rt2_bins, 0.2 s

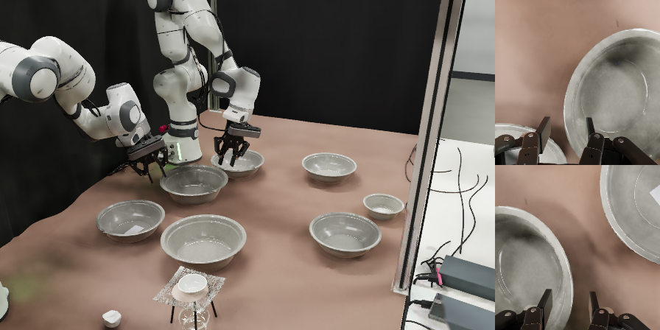R 115 135 111, 20 19 -96, -66 -70 -28, 45. L 290 333 111, -20 -22 -96, -66 -69 29, 45. Camera 984 -1109 860, -35 83 -43, 92 39 0

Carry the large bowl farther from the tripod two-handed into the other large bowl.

0 130 131 116 128 128 128 127 125 125 115 128 128 128 128
